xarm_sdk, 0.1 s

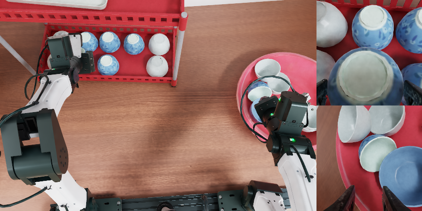R 282 -317 138, 69 -20 -70, -68 -52 -52, 27. L 498 278 99, 68 2 -74, 0 -100 -2, 72. Camera 33 38 899, 33 -2 -95, -6 -100 0
right.set_servo_cartesian([282.0, -316.6, 138.3, -143.5, -29.3, -72.7])
right.set_gripper_position(239)
left.set_servo_cartesian([498.3, 278.0, 98.8, -178.2, -42.5, -1.1])
left.set_gripper_position(635)

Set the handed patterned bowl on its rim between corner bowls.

right.set_servo_cartesian([284.4, -318.5, 144.4, -142.8, -29.7, -73.6])
right.set_gripper_position(241)
left.set_servo_cartesian([502.6, 283.3, 105.7, -176.2, -43.7, -1.3])
left.set_gripper_position(275)
